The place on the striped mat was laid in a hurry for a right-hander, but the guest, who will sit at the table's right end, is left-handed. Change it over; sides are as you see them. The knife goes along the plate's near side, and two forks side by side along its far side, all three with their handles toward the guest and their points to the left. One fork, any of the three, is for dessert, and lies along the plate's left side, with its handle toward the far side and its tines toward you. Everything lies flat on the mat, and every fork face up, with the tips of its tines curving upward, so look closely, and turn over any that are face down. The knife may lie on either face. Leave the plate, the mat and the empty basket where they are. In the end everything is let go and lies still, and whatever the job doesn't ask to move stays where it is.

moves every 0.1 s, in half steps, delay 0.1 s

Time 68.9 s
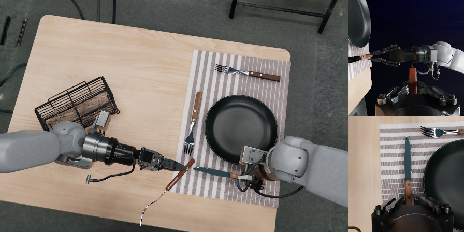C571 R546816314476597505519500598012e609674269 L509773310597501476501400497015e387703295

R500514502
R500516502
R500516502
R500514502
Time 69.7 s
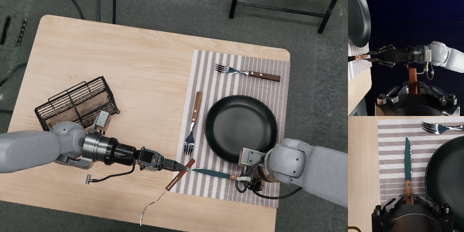C571 R546820315476597505519500598012e608677271 L509773310597501476501400497015e387703295

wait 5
R500500500500498500519
R500500500500498500519
R500500500500500500515
hold
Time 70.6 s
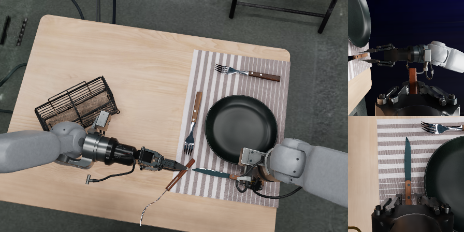C571 R546820315476597505519499598029e608677271 L509773310597501476501400497015e387703295

hold
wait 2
R500474498
R500450498
R490430496512494503500
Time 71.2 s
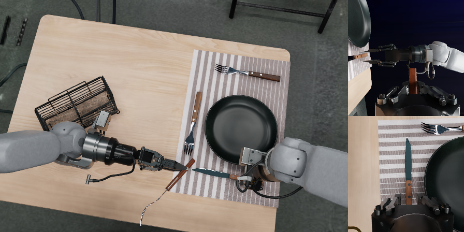C571 R546815315476597505519499598029e610674268 L509773310597501476501400497015e387703295

R481426489522490507500
R475438477527486511500
R471452475531482511500
R471462473531482511500
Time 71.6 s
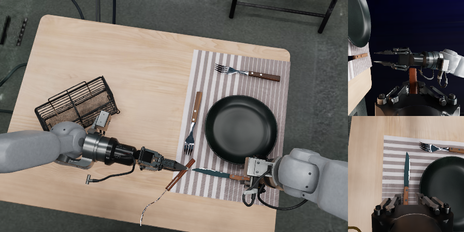C571 R543803313470593522510480598029e617669256 L509773310597501476501400497015e387703295

R471466473531482513500e541516430
R473468477533482513500e541522428
R475472477531484513500
R475474477531482513500
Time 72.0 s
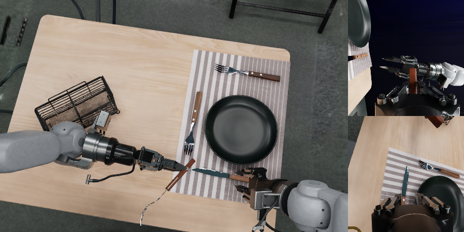C571 R538796309459583538500458591029e624672243 L509773310597501476501400497015e387703295

R477476479533482511500
R477476481533484511500
R477476481531484513500
R479480479531484513500e516534453
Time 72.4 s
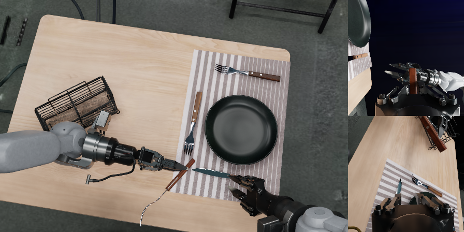C571 R533790307446567551493436576029e628677233 L509773310597501476501400497015e387703295

R481482481531484511500e514534461
R483484483531484511500
R485484485531484511500
R485486483531486511500
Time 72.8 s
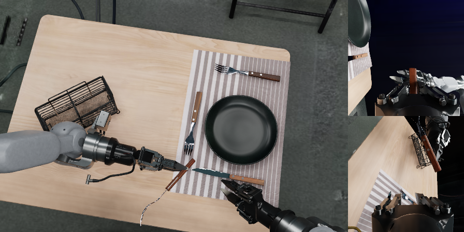C571 R529785303434549558490419557029e630683228 L509773310597501476501400497015e387703295

R483486485531484511500
R481486485531484511500
R481484489532484509500
R477484489532484509500
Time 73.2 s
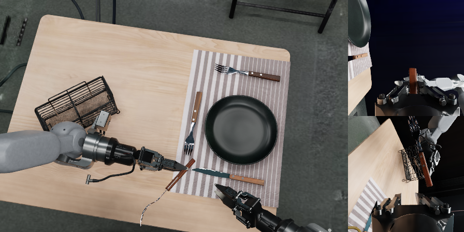C571 R524781300424528559492407535029e630688233 L509773310597501476501400497015e387703295

R476482491533482511500
R470482491531482511500e490536538
R466482494532484509500e488538541
R466486500524488507500
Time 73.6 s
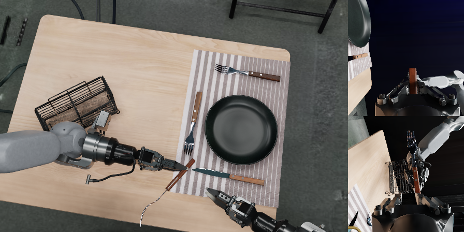C571 R518775298416508553497401510029e628693241 L509773310597501476501400497015e387703295

R472494505512494503500
R478494507508496502500
R482494503506496502500
R486496505506496502500
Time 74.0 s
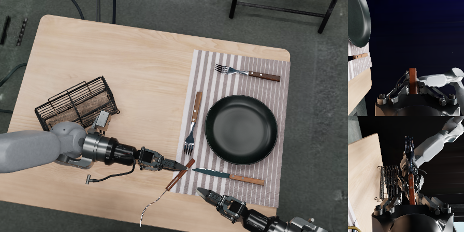C571 R513774299413503550498400503029e625697247 L509773310597501476501400497015e387703295

R486496503506498502500
R486496503506498502500
R486496503
R488496505504498500500
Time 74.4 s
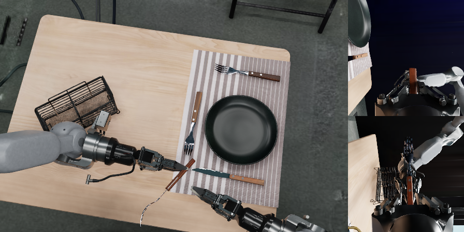C571 R510773299413500549500400500029e624699249 L509773310597501476501400497015e387703295

R494498502
hold
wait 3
R482498507
R469498513
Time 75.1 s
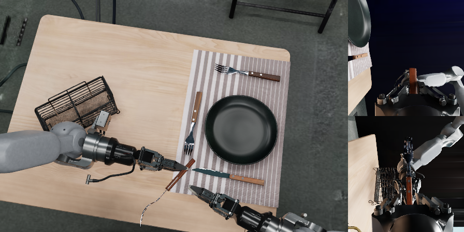C571 R508773300413500548499400498029e623699251 L509773310597501476501400497015e387703295

R467494514
R480496505
R484498505
R482500507
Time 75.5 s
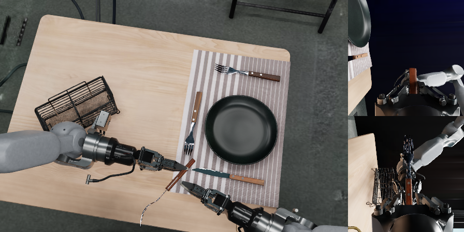C571 R504773303412500548499400498029e621701255 L509773310597501476501400497015e387703295

R482498507
R486498505
R488498505
R486498505
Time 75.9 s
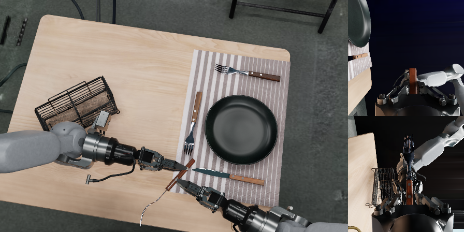C571 R500773304412500548499400498029e620702257 L509773310597501476501400497015e387703295

R486498505
R490498502
R494500502
hold
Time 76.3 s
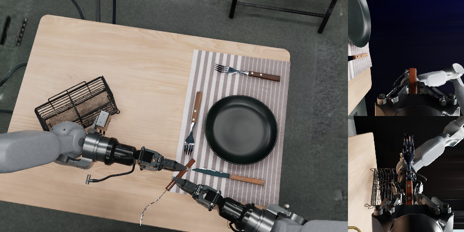C571 R499773305412500548499400498029e619702258 L509773310597501476501400497015e387703295

Re504506494
Re504506492
hold
hold
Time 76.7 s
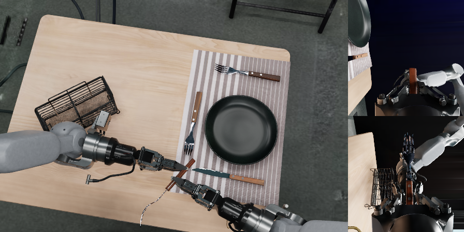C571 R499773305412500548499400498029e620703257 L509773310597501476501400497015e387703295

hold
R500500498500500502471
R500500500500500502471
R502500500500500500482
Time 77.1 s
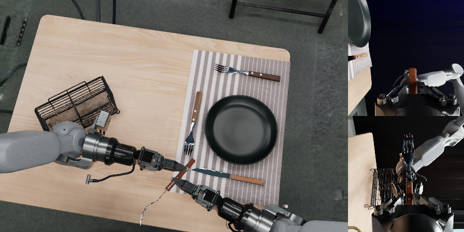C571 R498772305412499548500400498014e620703257 L509773310597501476501400497015e387703295

R502502500500500498488
R500500500500500500488
R500500500500500500488
hold
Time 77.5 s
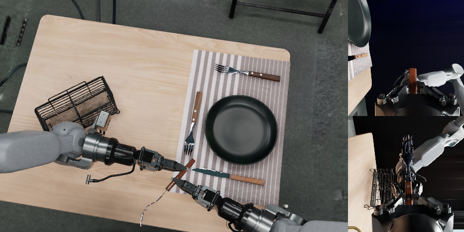C571 R498772305412499548500400498014e620703257 L509773310597501476501400497015e387703295

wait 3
L500498500500500500516
L500498500500500500516
L500500500500500500513
hold
hold
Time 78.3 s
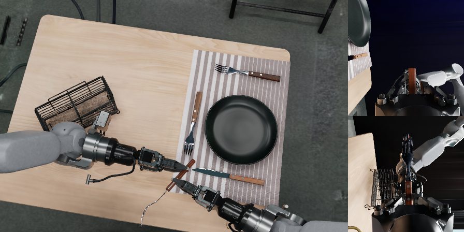C571 R499773305412499548500400498014e620703257 L509773310597501476501400497030e386702294

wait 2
L476500505500492504500
L452500510498486510500
R510500500 L438494509499478516500
R518502497 L436484505499474520500
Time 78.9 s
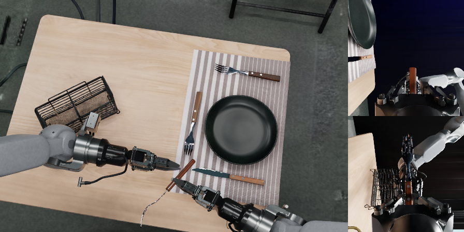C571 R499773305412499548500400498014e620703257 L501773312599508485508400498030e378698286

R524504501 L440470495499472520500
R524506505 L445462488501470520500
R525506511 L449454480501474516500
R523508513 L451448478501478514500
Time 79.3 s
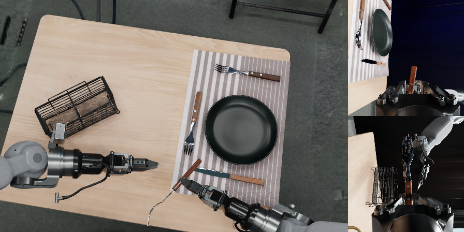C571 R504774305412499548500400499014e621702255 L488768311597524506524403502030e364692263

R519506511 L463456484500482510500
R521508515 L486472493502492502500
R527510521498502498490 L500488496
R531514531494506496490
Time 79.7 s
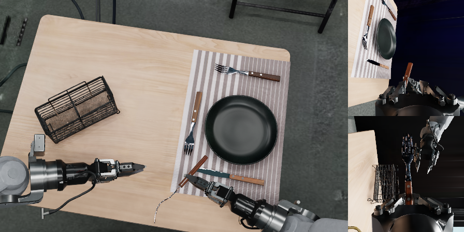C571 R508775309412500548500400499014e621701254 L483763309595528513528404504030e358692245

R532514535490506496490
R534514539486508497490
R536516544484510495490e511490477
R538518546480512493490e513486475
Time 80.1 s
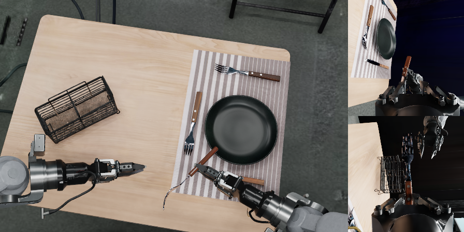C571 R514779316415508553497401510014e623698252 L483763309595528513528404504030e358692245

R538514554478514493490
R536512552476514491490
R534510551474514491490
R530510545474514493490
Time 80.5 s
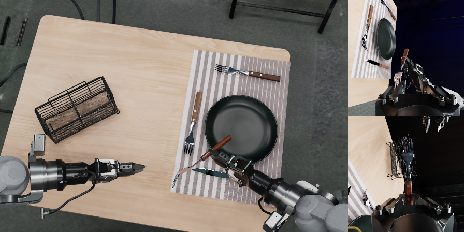C571 R523783328423524559492405529014e624694249 L483763309595528513528404503030e358692245

R528510543474514493490
R528508541474514491490e505484486
R526506541476514491490e505486488
R524504541476516493490
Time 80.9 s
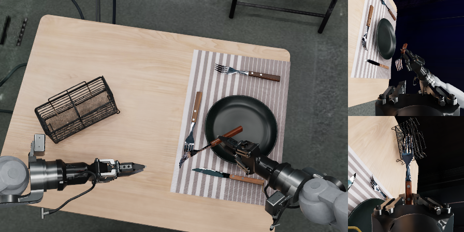C571 R531787338433543560491415551014e625689248 L483763309595528513528404503030e358692245

R524508541474514493490
R522506541474514491490
R526506545476514491490
R526506545476514491490
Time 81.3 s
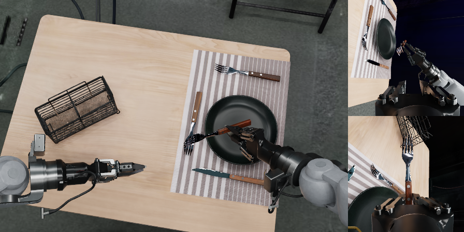C571 R535789344441557557493426567014e623686251 L483763309595528513528404503030e358692245

R530510545476516491490
R530508547476514491490e485490527
R530510547473514489490
R530508551476516491490
